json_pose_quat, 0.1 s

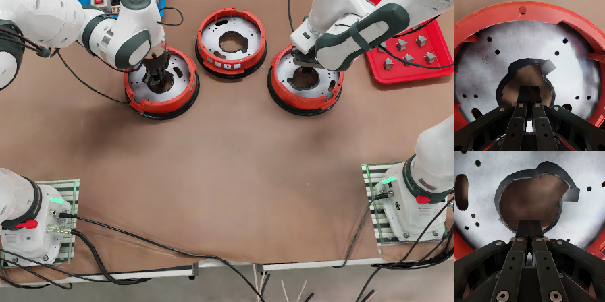R 392 -285 37, 1 0 -100, 21 98 0, 0. L 383 176 26, 0 1 -100, 86 -51 0, 0. Camera -249 8 1085, 34 -2 -94, -7 -100 0
{"right": {"position": [0.392, -0.285, 0.037], "rotation": [0.007, 0.105, 0.994, -0.001], "gripper": 0.000}, "left": {"position": [0.383, 0.176, 0.026], "rotation": [0.003, -0.869, -0.495, -0.002], "gripper": 0.000}}

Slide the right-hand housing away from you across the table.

{"right": {"position": [0.433, -0.290, 0.022], "rotation": [0.001, 0.093, 0.996, 0.000]}}
